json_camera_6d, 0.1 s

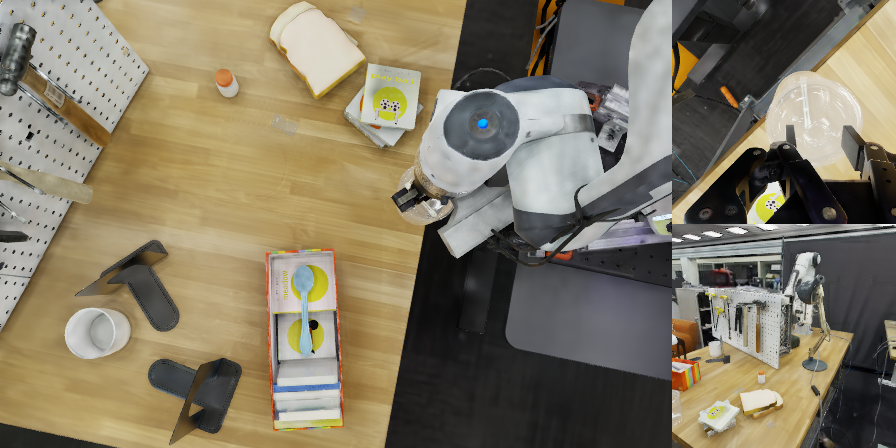R 140 -53 954, 0 13 99, -84 54 -7, 45. Camera 1063, 0 -13 -99
{"arm": {"position": [0.140, -0.053, 0.954], "rotation": [0.543, 0.833, -0.111, -0.840, 0.538, -0.070], "gripper": 0.045}}

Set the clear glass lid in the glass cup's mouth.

{"arm": {"position": [0.142, -0.057, 0.906], "rotation": [0.540, 0.834, -0.110, -0.841, 0.536, -0.065], "gripper": 0.045}}
